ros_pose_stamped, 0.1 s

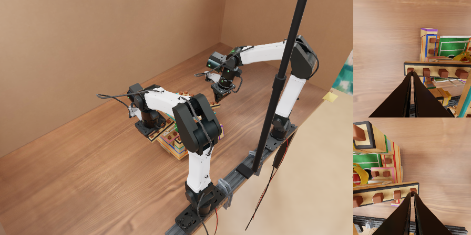R 286 -159 129, 16 10 -98, -2 -99 -11, 7. L 325 204 139, 17 -14 -97, -1 -99 14, 5. Camera -251 601 912, 52 -48 -70, -68 -73 0
right_pose: {position: {x: 0.2865, y: -0.1591, z: 0.1290}, orientation: {x: -0.995, y: 0.017, z: -0.081, w: 0.053}}
right_gripper: {position: 0.0074}
left_pose: {position: {x: 0.3253, y: 0.2039, z: 0.1391}, orientation: {x: 0.994, y: 0.002, z: 0.088, w: 0.070}}
left_gripper: {position: 0.0054}

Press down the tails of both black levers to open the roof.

right_pose: {position: {x: 0.2884, y: -0.1589, z: 0.1281}, orientation: {x: -0.993, y: 0.014, z: -0.088, w: 0.080}}
right_gripper: {position: 0.0063}
left_pose: {position: {x: 0.3268, y: 0.2057, z: 0.1309}, orientation: {x: 0.993, y: -0.001, z: 0.086, w: 0.084}}
left_gripper: {position: 0.0058}
